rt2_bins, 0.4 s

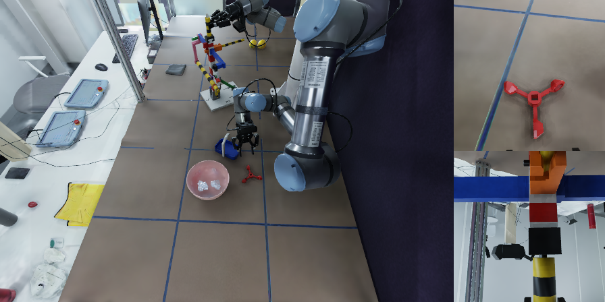R 496 -20 478, 85 47 -22, -48 88 0, 29. L 298 466 77, -13 55 -83, 97 23 0, 59. Camera 360 1117 1016, 3 -58 -82, -100 -4 -2

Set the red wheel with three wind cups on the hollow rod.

0 120 124 130 128 128 128 126 128 128 128 128 128 128 84
